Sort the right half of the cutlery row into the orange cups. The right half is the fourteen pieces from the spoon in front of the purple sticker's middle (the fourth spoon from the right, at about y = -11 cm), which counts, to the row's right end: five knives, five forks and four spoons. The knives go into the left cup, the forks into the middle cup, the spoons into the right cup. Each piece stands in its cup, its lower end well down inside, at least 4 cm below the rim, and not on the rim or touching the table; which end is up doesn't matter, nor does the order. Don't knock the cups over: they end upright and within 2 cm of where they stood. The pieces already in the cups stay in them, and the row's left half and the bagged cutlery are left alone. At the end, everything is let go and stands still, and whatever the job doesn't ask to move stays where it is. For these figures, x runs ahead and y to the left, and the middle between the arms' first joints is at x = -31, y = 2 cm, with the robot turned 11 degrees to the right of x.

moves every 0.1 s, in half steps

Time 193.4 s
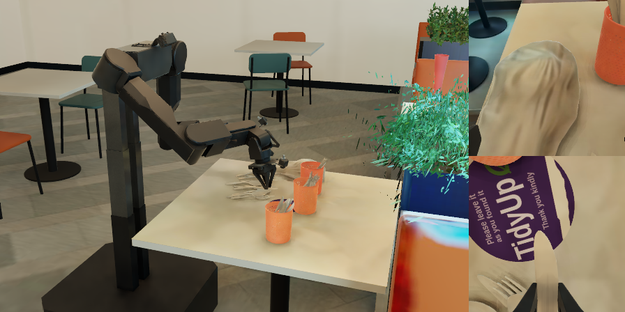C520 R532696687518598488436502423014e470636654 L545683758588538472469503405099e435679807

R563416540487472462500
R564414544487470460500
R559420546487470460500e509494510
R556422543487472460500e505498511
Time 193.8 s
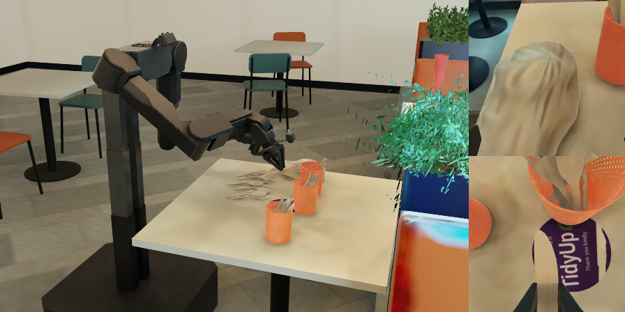C520 R547678694550585484456509411014e473632655 L545683758588538472469503405099e435679807

R550428544490474463500
R551424542490474463500
R557418540487474462500
R561414539487476460500
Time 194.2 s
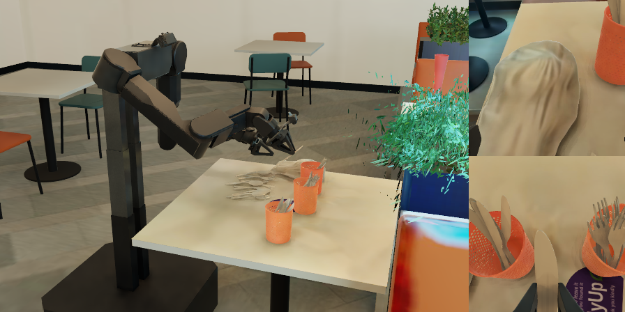C520 R558664702573568489475510404014e474631657 L545683758588538472469503405099e435679807

R561424541487476462500
R563436539488478464500
R562456530489482468500
R563472524488484472500
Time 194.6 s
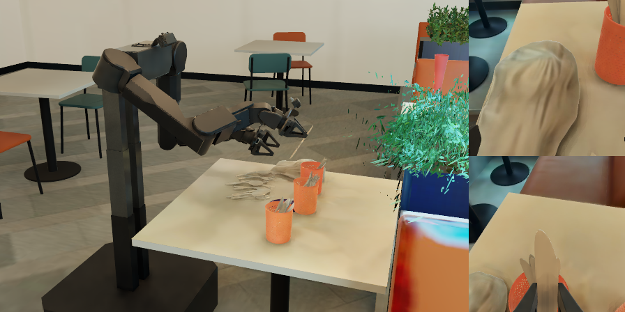C520 R570653712589546500496507400014e476629660 L545683758588538472469503405099e435679807

R557494519489488476500
R554504516490490478500e507510533
R541530511492494488500
R529556506496500495500
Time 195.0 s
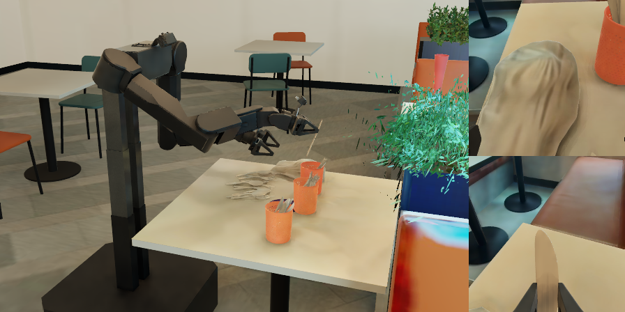C520 R581651716595531505505501400014e478630666 L545683758588538472469503405099e435679807

R509580502
R495584497
R490576494
R489572497
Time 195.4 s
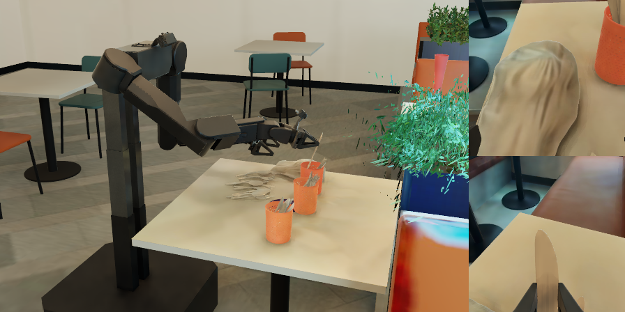C520 R581664716595531504504501400014e477635670 L545683758588538472469503405099e435679807

R490566501
R490562501
R492552500
R491546498
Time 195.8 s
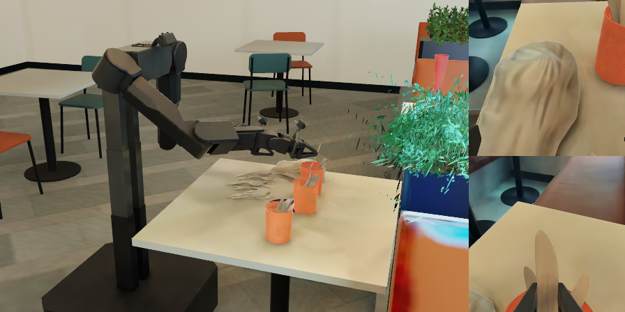C520 R580673716595531504504500400014e475639672 L545683758588538472469503405099e435679807

R492536502
R493530504
R495520504
R495514504
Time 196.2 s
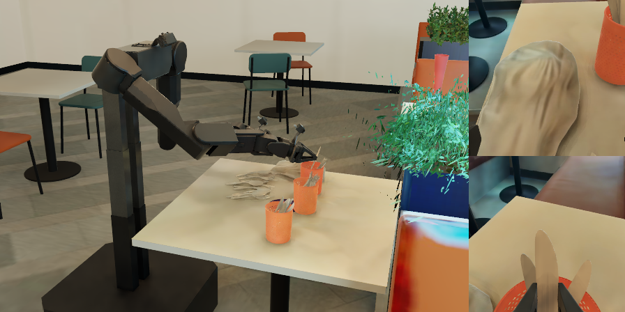C520 R580677716595531504504500400014e474640673 L545683758588538472469503405099e435679807

R495510504
R495510504
R495510505
R497508503
R499504502
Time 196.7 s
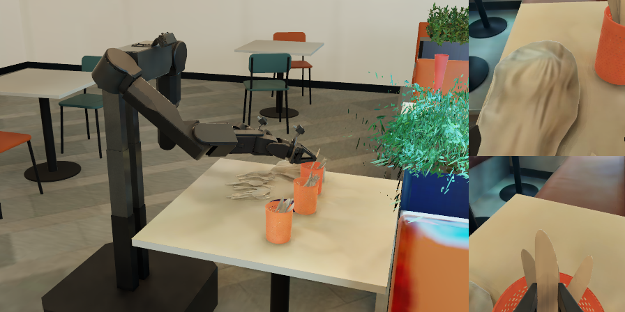C520 R579678716595532504504500400014e474641673 L545683758588538472469503405099e435679807

hold
hold
R499498502500498500514
R498492501500500500510
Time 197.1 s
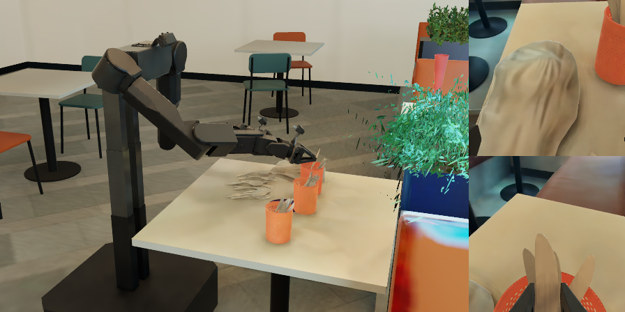C520 R579678716595532504504500400017e474641673 L545683758588538472469503405099e435679807

R476478496500500500509
R454466492
R425444490501496496500
R405434481
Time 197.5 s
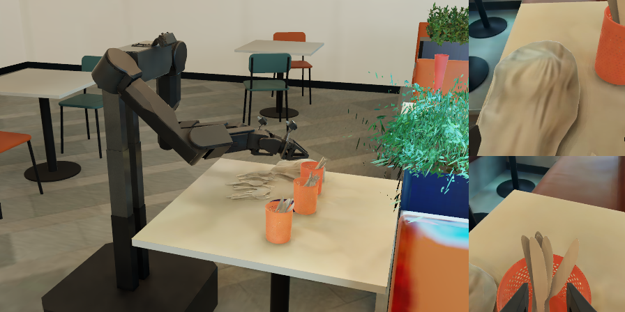C520 R569673714594534501501500400026e470643665 L545683758588538472469503405099e435679807

R402426492502494493528
R407424503502492493528
R421438506503492495535
R434448500501494496522
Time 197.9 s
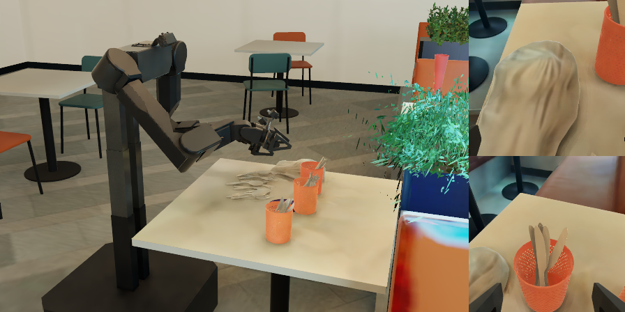C520 R553662713594533503503501400066e464643654 L545683758588538472469503405099e435679807

R454462492499498496519
R467470495499496496509e483502478
R483478492e488504487
R490492488
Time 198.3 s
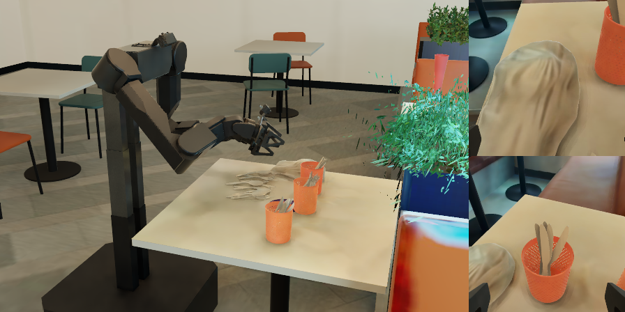C520 R547658714594532505505500400079e463643652 L545683758588538472469503405099e435679807

R498496484
R500494484
R499494482
R501494487
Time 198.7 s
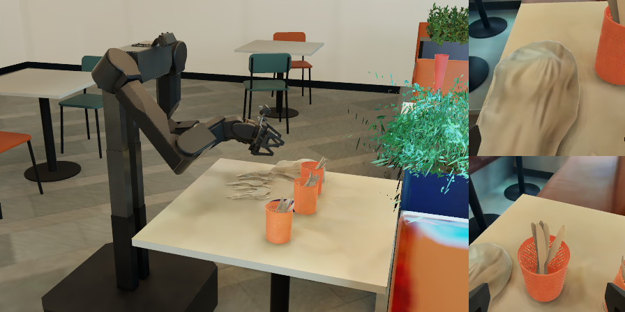C520 R547658713594532504505500400079e462643651 L545683758588538472469503405099e435679807

R501494496
R500494500
R500496500
hold
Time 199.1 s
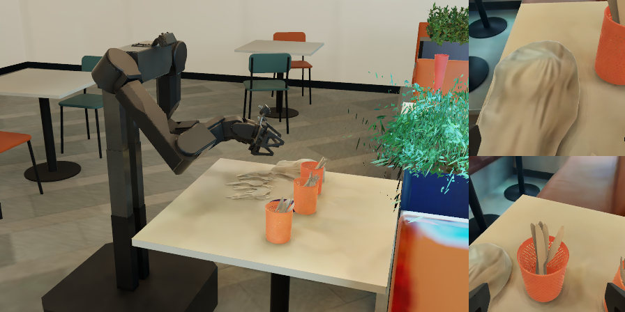C520 R547658712595532505505500400079e462643651 L545683758588538472469503405099e435679807

hold
hold
hold
hold
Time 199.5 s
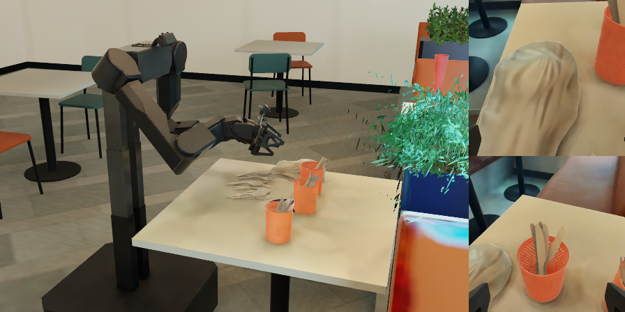C520 R547658712595532504505500400079e462643651 L545683758588538472469503405099e435679807

hold
hold
hold
hold
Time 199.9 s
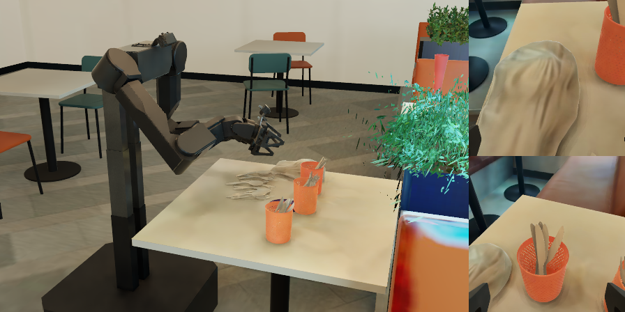C520 R547658712595532504505500400079e462643651 L545683758588538472469503405099e435679807

hold
hold
hold
hold
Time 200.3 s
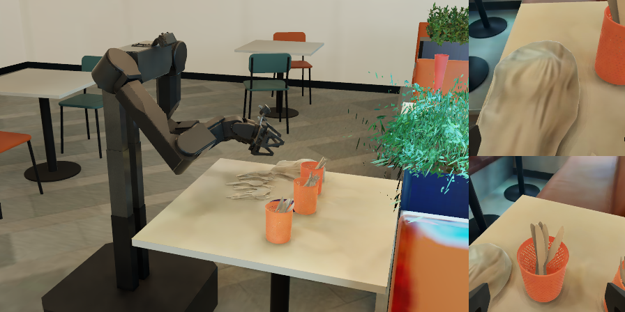C520 R547658712595532504505500400079e462643651 L545683758588538472469503405099e435679807

done
